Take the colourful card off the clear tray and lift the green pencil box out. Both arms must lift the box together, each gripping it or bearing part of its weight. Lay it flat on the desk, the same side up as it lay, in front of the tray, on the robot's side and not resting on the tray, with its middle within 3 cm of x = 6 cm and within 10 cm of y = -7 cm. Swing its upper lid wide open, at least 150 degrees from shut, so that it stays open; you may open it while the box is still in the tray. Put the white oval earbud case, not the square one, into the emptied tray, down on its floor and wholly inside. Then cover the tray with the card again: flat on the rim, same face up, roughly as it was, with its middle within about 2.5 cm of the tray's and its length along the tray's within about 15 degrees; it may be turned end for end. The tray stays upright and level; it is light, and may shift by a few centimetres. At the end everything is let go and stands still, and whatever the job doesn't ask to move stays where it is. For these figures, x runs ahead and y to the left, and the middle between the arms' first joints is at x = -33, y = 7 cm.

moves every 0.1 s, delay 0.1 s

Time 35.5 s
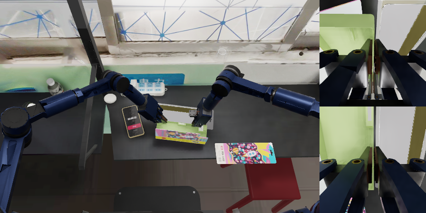C563 R539780365486599502512500599002 L506779369550587495512498599002

R499521489 L498521489
R499520491 L499520492
R500518493 L499519494
R500514496 L499515496
R500512498 L500511498
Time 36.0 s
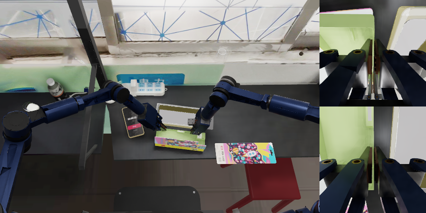C563 R538790361486599502512500599002 L506789365550587495512499599002

R500510499 L500509499
R500508499 L500509499
R499504499500500500514 L500504498499500500514
R500501498500500500510 L500500498499500500511
R500499499500500500508 L500500498500500500509
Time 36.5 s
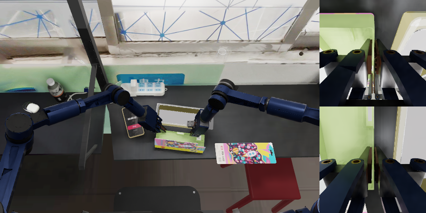C563 R538793360486599502511500599010 L506793364550587494513499599012

hold
hold
hold
hold
R500492500 L498494501
R500483500 L496488501
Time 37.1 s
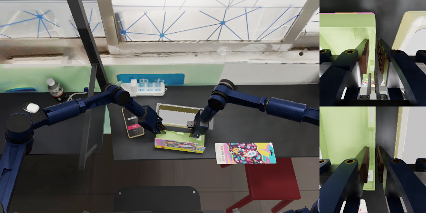C563 R538792360486599502511500599011 L505793364550587495513499599012

R500475498 L493476501
R499471495 L491467502
R498478485 L488467506501501500500
R497487477 L486471508501502501500
R496494469 L486481509506510506505
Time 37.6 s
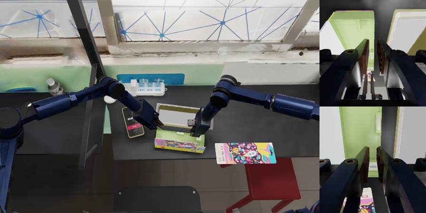C563 R537781355485599502511500599011 L501780365549587494514499599012

R495497465 L487489510511519510505
R495499463 L488492510512522512509
R495499464 L486494512512522513507
R513498482503502495500 L486495513512522513510
R532497501506505490500 L486496514512522513507
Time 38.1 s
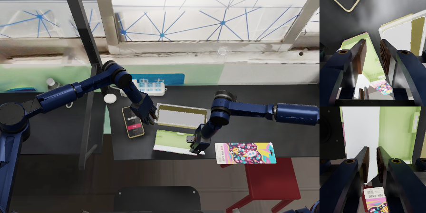C563 R538780337489599503513498599011 L491775370526597498553487584023

R550495513510507486500 L485496513512522513509
R563493517512509483500 L485496513512522512506
R567493516513509483500 L485497513512523512509
R568494513514507483500 L485498513513523513507
R569496510515506483506 L485499513513522513510
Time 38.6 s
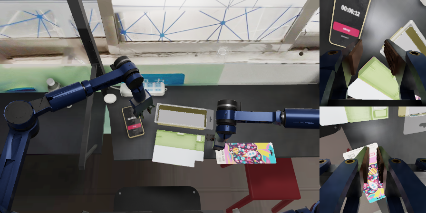C563 R570777346520595525523470593011 L482773378503599515585489551036

R569496508515506483506 L484499513512522513507
R569498504516504484507 L480500515511515511511
R569499502518502484500 L476502518511508510508
R566501499518500485500 L467506523510495508513
R562504496518498486500 L461510527509485505509
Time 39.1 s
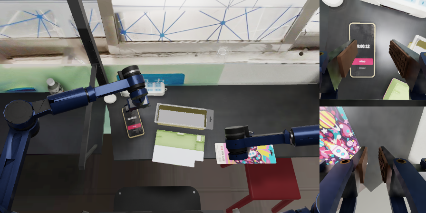C563 R606775350547571552514435575017 L470774387487593535594501533050

R557506492518496488505 L459513528509482505514
R551508489517494490505 L458514528509482505510
R544511485517491492505 L463514524508485504513
R539513484517489493500 L466513522507486504508
R531515479515487496500 L474510517505489503509
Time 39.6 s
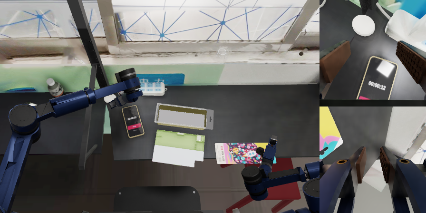C563 R631778348547538579493412547021 L448780401468585542580500561069

R524516477514485498500 L480508513504491502505
R517518473512483501505 L486505509503494502505
R511519471511481504505 L492504505502496501500
R505519467509480507506 L497502502
R500520464507479509500
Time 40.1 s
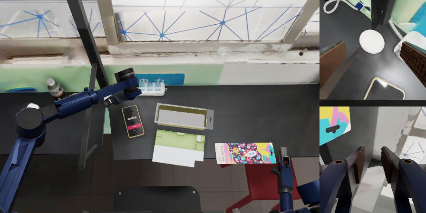C563 R638786336515518597489403520025 L442783405461582542573499569074

R497518467504482509500
R496515471502485508500
R496509481501490506500
R498506487500495504500
R499502494500498502500
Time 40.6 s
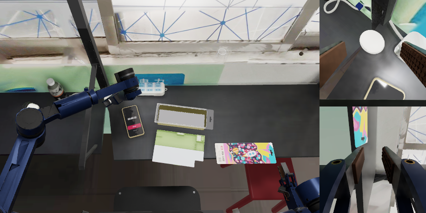C563 R636792323489514598499401514027 L442783405461582542573499569074

R500501498
hold
hold
R499505501502500500500 L498506502
R498510501503500500500 L495512505
R497514502504501500500 L492517507
